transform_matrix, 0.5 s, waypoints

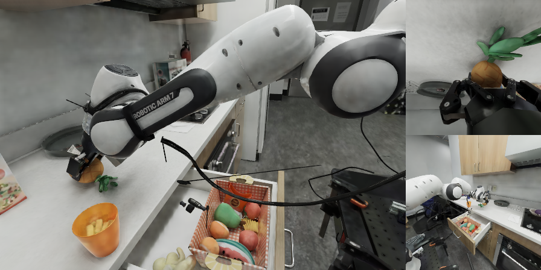R 910 163 237, 54 11 -83, -18 98 2, 78. Camera 382 468 577, 37 -82 -44, -92 -40 -4
matrix: -0.822 -0.178 0.541 0.910 -0.140 0.984 0.112 0.163 -0.552 0.016 -0.833 0.237; gripper: 0.078

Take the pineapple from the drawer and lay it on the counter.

matrix: -0.817 -0.172 0.550 0.910 -0.140 0.985 0.099 0.169 -0.559 0.004 -0.829 0.236; gripper: 0.038
